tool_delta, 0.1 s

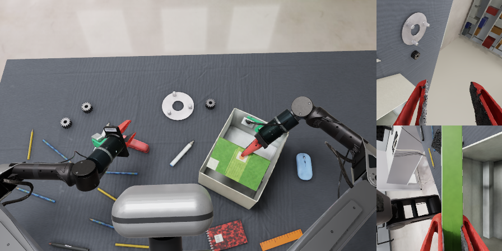R 180 969 356, -73 54 -42, 29 80 53, 15. L -195 934 430, 36 46 81, -21 -81 55, 38. Camera 1208, 0 90 43, 100 0 0

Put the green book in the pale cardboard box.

R494510505500500500485 L500500500500500500501
